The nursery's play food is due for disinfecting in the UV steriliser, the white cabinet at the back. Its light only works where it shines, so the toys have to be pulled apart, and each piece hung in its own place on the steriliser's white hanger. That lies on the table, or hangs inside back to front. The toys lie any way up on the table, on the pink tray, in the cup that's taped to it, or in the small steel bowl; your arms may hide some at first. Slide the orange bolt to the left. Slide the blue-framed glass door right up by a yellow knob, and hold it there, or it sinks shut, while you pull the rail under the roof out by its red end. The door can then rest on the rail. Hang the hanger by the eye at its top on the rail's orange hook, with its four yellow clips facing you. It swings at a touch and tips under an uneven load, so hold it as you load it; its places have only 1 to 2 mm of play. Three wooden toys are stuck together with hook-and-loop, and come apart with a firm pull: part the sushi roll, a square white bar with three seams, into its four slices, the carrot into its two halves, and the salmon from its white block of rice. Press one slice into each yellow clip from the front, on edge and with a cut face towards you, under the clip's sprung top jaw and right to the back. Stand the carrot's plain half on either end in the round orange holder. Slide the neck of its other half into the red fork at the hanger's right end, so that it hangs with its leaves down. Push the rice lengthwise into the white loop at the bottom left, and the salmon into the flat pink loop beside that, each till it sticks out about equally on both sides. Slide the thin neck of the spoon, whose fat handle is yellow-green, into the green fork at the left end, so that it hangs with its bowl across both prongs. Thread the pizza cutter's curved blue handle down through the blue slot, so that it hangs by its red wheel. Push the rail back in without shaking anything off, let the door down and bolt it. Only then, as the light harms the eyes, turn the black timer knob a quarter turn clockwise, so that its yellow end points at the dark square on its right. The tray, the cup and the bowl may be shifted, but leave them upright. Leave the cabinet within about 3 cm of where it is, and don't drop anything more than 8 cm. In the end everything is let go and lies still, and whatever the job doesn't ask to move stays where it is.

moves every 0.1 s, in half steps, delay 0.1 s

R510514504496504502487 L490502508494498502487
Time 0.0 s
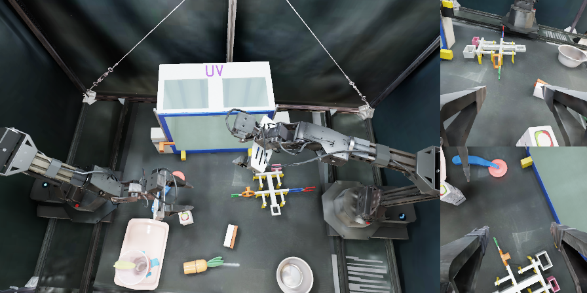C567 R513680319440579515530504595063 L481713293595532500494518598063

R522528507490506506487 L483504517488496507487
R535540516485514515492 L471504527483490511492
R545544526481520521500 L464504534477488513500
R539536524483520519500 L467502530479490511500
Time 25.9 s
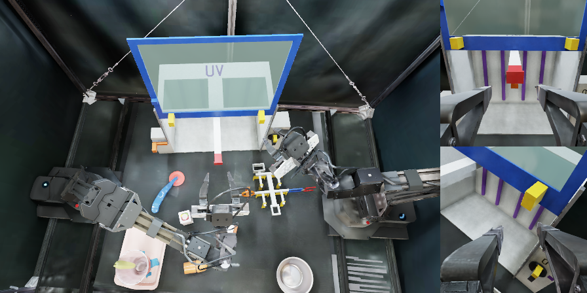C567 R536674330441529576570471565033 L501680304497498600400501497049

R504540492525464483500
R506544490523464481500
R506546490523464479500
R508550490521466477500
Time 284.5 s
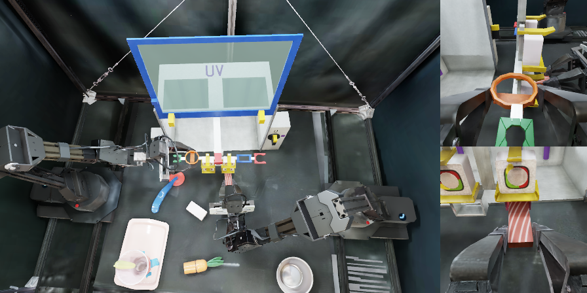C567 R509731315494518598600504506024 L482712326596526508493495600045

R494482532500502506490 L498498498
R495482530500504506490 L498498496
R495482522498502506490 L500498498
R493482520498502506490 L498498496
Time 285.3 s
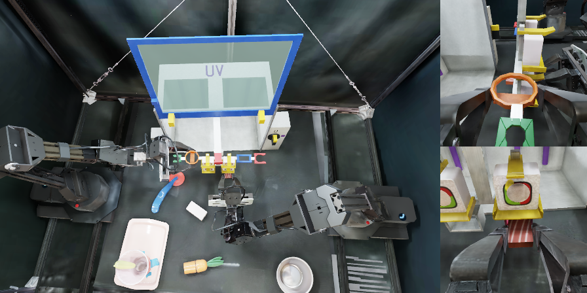C567 R509731321496517598600504504024 L482712326596526508493495600045

R495482516500502506490
R495484512500500506490
R494482510498500508490
R494484506498500508490
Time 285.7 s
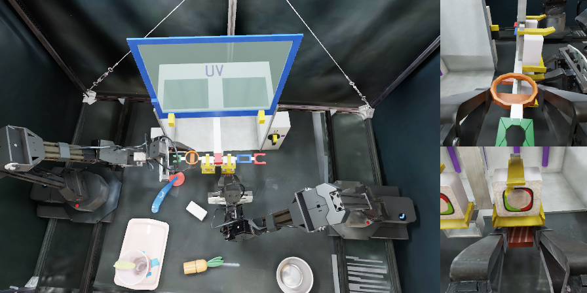C567 R509731322496517599600504503024 L482712326596526508493495600045

R496484506498500506490
R496484506498500506490
R496484506500500506490
R494486504500500506490
R496484506498502506490
R496484506498502506490
R496484506498502506490
R496484506498502506490
R496484506498500508490
R496484506498502508490
R496484506498502506490
R496484506498502506490
R494484506498500508490
R496484506498502508490
R494484506498502508490
R496484506498502506490
R496484506498502508490
R496484506498502508490
R496484506498502508490
R496484506498500506490
R496484506498502508490
R494484506498502508490
R496484506498502508517
R496484504498500508517
R496484506498500508515
R494484504498500508500
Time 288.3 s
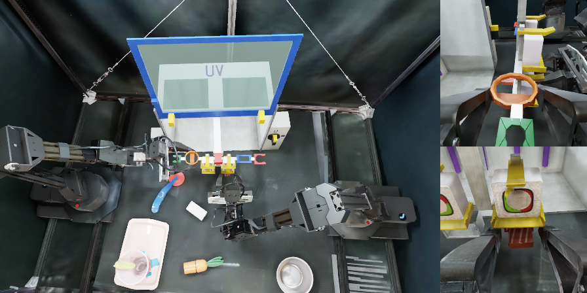C567 R509731323496517598600503503039 L482712326596526507494495600045

R496484502500502506500
R496484500498502508500
R495486476498500508500
R492488456498500508500
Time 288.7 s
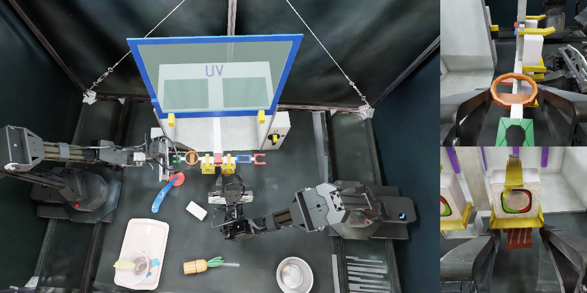C567 R510731322497517599600503502039 L482712326596526507494495600045

R485492431496490506500
R480498415496482504500
R476504413492470500522
R472506415490462498522
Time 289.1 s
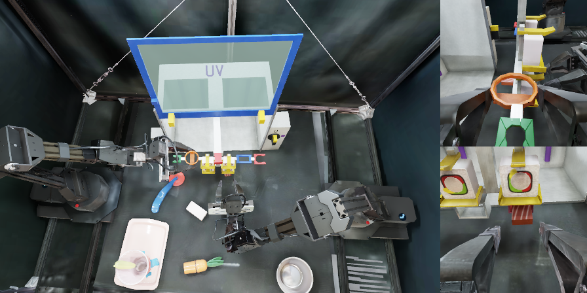C567 R507731310489518598599503511048 L482712326596526507494495600045

R470504425490456498513
R471500431490454500500
R471498437488454501500
R471500441488454499500
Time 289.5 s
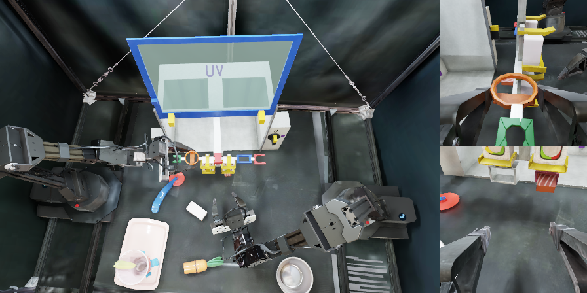C567 R503734298465524590593500536061 L482712326596526507494495600045

R471502443488454499500
R469504445486454501500
R468506450486456499500
R466504456488458499500
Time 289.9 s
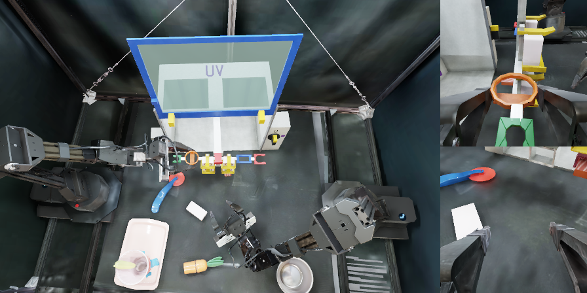C567 R499738289444531576580499560061 L482712326596526507494495600045

R472500467490470500500
R475500475492476502500
R477498481492480502500
R477496485492482502500
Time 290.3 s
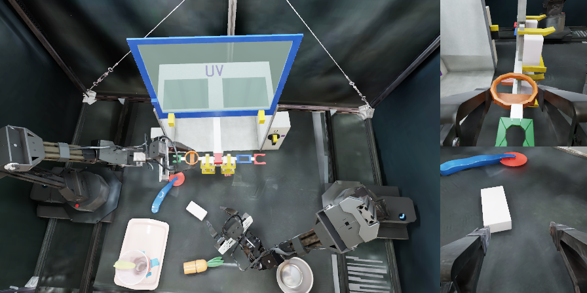C567 R495740283432535564569499573061 L482712326596526507494495600045

R479494489492486502500
R482492493492488504500
R486490495494492504500
R488492495494492502500
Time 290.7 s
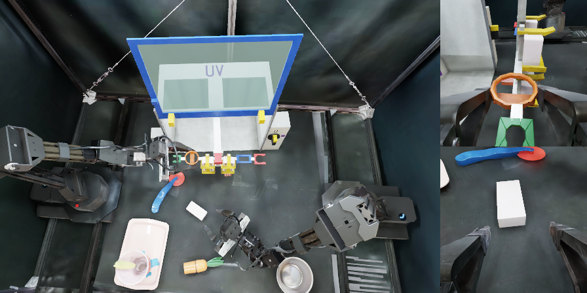C567 R493742281427537558562500578061 L482712326596526507494495600045

R486492497494492502500
R486492497492492502500
R490488500494496504500
R494486502494500504500
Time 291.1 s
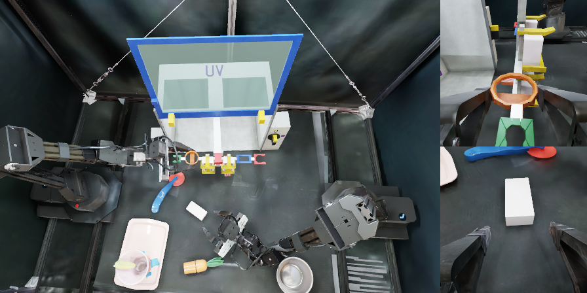C567 R491743280425539554558500581061 L482712326596526507494495600045

R496484502494502504500
R496484500494502504500
R496486504496502504500
R494484502496502506500
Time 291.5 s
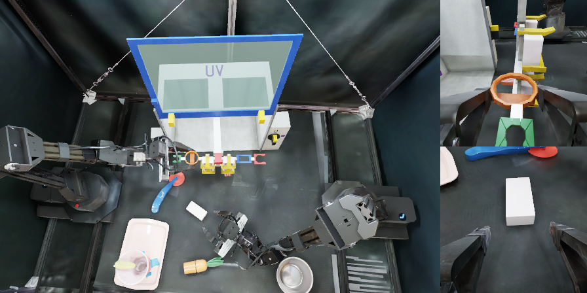C567 R491743280425539554558500581061 L482712326596526507494495600045

R494484500496500506500
R496486500496502504500
R496484504496502504500
R496486500
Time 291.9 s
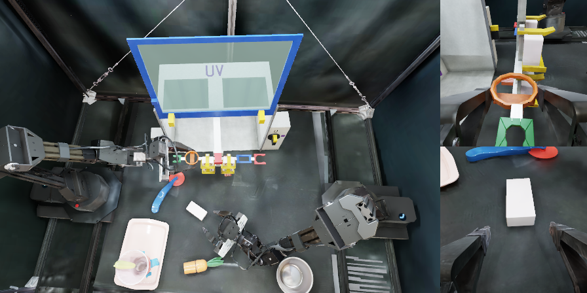C567 R491743280425539554558500581061 L482712326596526507494495600045

R496486502496502504500
R496486500496500504500
R496486502
R496486502
R496486502496502504500
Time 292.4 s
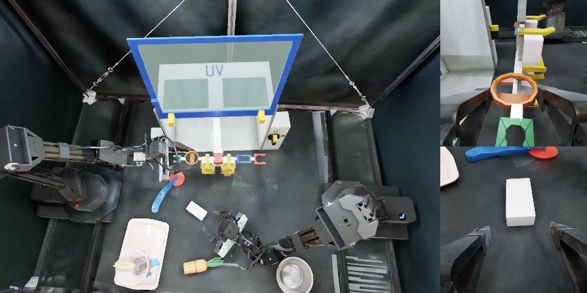C567 R491743280425538553558500581061 L482712326596526507494495600045

R496486502496502504500
R496486504496502504500
R496486502496502504500
R496486502496502504500
R496486502496502504500
R496486502496502504500
R496486502496502504500
R496486502496502504500
R494484502496502504500
R494484502496502504500
R494488500496500506500
R494488500498500506500
R496494504500502506500
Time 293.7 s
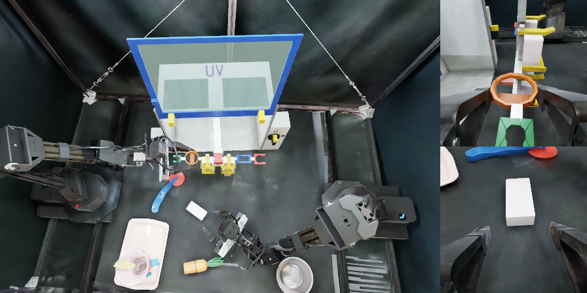C567 R491742280424538553558501581061 L482712326596526507494495600045

R496500504502502508500
R496508504502502508500
R494512504502500506500
R482512509
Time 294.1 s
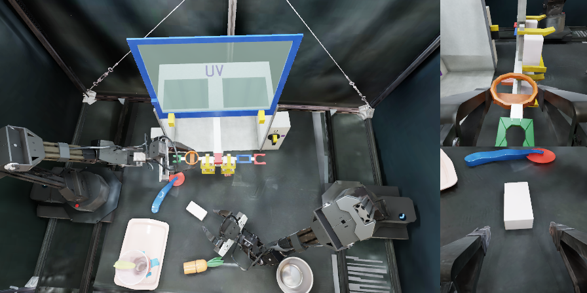C567 R491743281424534555558500581061 L482712326596526507494495600045

R475512515
R475508517498502504500
R477506517
R479506513
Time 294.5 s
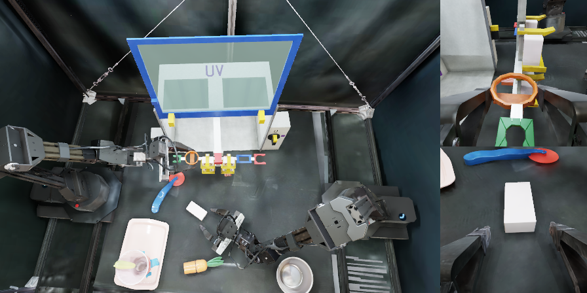C567 R488745283423533555558499582061 L482712326596526507494495600045

R479504513
R481506513
R481504513
R482500509
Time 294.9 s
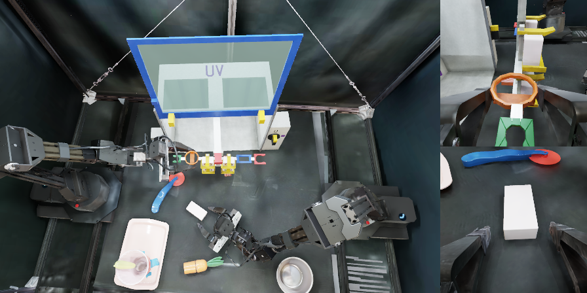C567 R486746284423533555558499582061 L482711326596526507494495600045

R486500509
R486500509
R488500507
R490500504
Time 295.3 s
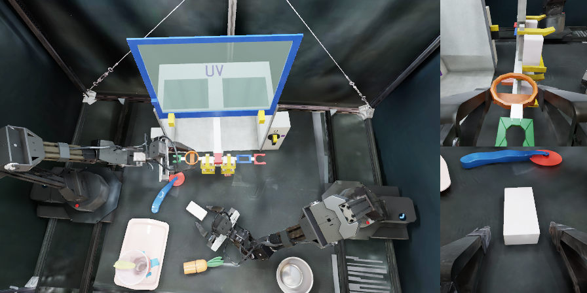C567 R484747285423533555558499581061 L482711326596526507494495600045

R492500502
R494498502
R494498502
R494498502
R494498502
R494498504
R494498504
R494498502
R496498502
hold
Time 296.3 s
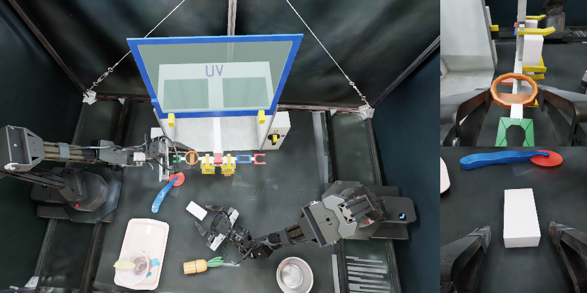C567 R484747286423533555558500581061 L482711326596526507494495600045

hold
hold
R498498500500500500460
R498498498500500500460
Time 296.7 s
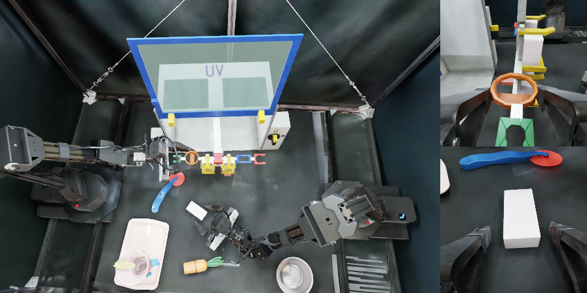C567 R484747286423533555558501581048 L482711326596526507494495600045

R500498500500500500460
R500500500500500500466
R498498500500500500466
R500500500500500500466
